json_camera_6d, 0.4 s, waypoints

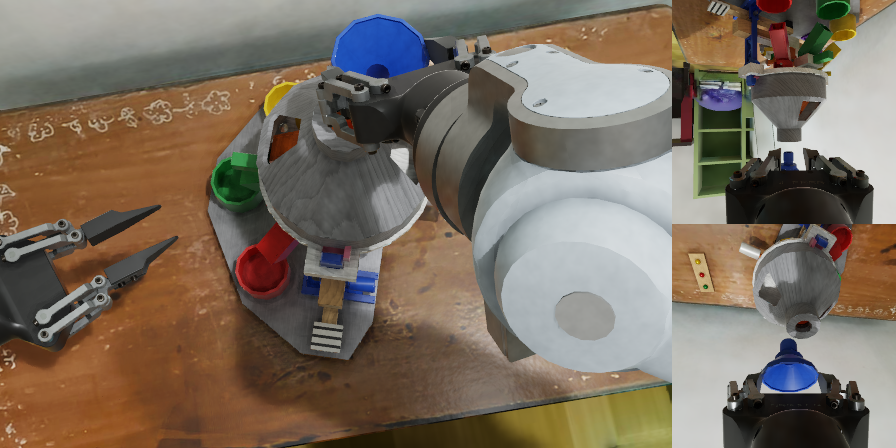R 30 -113 555, -23 -41 88, -95 29 -11, 66. L -138 3 618, 86 -46 23, -51 -84 20, 27. Camera 864, -2 -23 -97
{"right": {"position": [0.030, -0.113, 0.555], "rotation": [0.211, 0.864, 0.457, -0.950, 0.291, -0.110], "gripper": 0.066}, "left": {"position": [-0.138, 0.003, 0.618], "rotation": [-0.100, 0.293, 0.951, -0.509, -0.836, 0.204], "gripper": 0.027}}

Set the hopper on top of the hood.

{"right": {"position": [0.013, -0.099, 0.556], "rotation": [0.297, 0.829, 0.474, -0.927, 0.369, -0.064], "gripper": 0.025}, "left": {"position": [-0.138, 0.003, 0.618], "rotation": [-0.100, 0.293, 0.951, -0.508, -0.836, 0.205], "gripper": 0.028}}
